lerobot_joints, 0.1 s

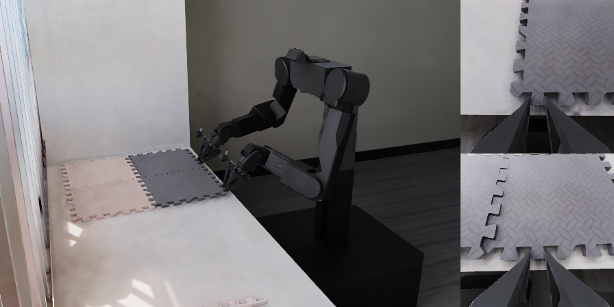R joints 10 42 12 -109 -39 -24 44, 475 -351 19, 67 -2 -74, -3 -100 0, 25. L joints 14 -1 -62 95 -9 62 -74, 476 -23 23, 66 1 -75, 0 -100 -1, 25. Torso joints 187. Base. Camera 1086 1617 801, -33 -88 -34, -93 36 0
{"right_j1.pos": 10.4, "right_j2.pos": 42.2, "right_j3.pos": 12.4, "right_j4.pos": -109.4, "right_j5.pos": -39.0, "right_j6.pos": -23.7, "right_j7.pos": 44.4, "right_grip.pos": 25, "left_j1.pos": 14.2, "left_j2.pos": -0.9, "left_j3.pos": -62.3, "left_j4.pos": 95.4, "left_j5.pos": -9.2, "left_j6.pos": 61.9, "left_j7.pos": -73.7, "left_grip.pos": 25, "t1.pos": 187.2, "forward.pos": 0.0, "left.pos": 0.0, "turn_left.pos": 0.0}

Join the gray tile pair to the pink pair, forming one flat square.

{"right_j1.pos": 9.9, "right_j2.pos": 42.4, "right_j3.pos": 12.5, "right_j4.pos": -109.3, "right_j5.pos": -39.1, "right_j6.pos": -23.7, "right_j7.pos": 45.6, "right_grip.pos": 22, "left_j1.pos": 14.4, "left_j2.pos": -0.6, "left_j3.pos": -62.0, "left_j4.pos": 94.7, "left_j5.pos": -8.1, "left_j6.pos": 61.4, "left_j7.pos": -73.5, "left_grip.pos": 21, "t1.pos": 187.2, "forward.pos": 0.0, "left.pos": 0.0, "turn_left.pos": 0.0}
